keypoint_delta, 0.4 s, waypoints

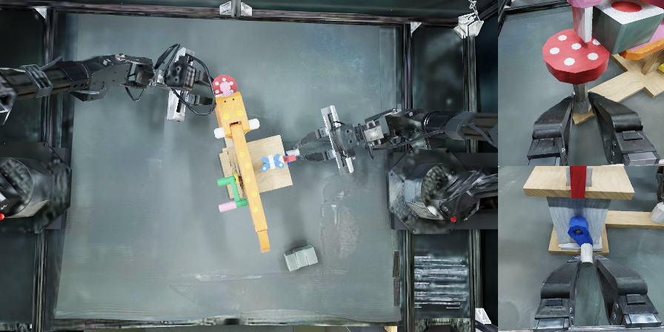R 160 793 75, -86 44 -25, -30 -3 95, 13. L -19 788 201, 89 43 -13, -16 4 -99, 16. Camera 846, 6 100 5, 100 -6 0

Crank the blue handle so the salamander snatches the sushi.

R500500501496498513504499488 L503508497499503515494504482
